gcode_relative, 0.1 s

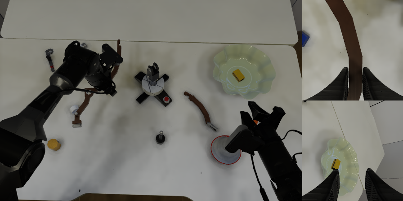R 355 -247 237, 88 19 -43, 47 -31 83, 27. L 459 169 107, 18 -3 -98, -63 -77 -9, 14. Camera 106 -16 863, 38 3 -93, 9 -100 0

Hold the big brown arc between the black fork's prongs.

T1 G91 G1 X0.3 Y7.5 Z-1.1 A-1.6 B-1.2 C2.9 S28.1
T2 G91 G1 X-4.9 Y-5.7 Z10.2 A-0.7 B-1.0 C-2.5 S0.0
